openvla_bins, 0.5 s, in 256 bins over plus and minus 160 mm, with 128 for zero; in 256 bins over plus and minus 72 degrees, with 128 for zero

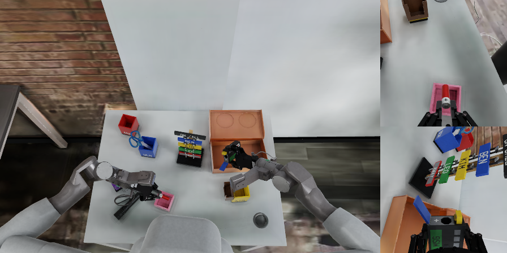R 158 112 1131, -64 -21 74, -17 -90 -40, 56. L -126 267 1112, 70 47 54, -20 85 -48, 13. Camera 1214, 0 -45 -89

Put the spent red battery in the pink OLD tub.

136 126 127 130 126 130 54 127 131 133 140 129 141 0
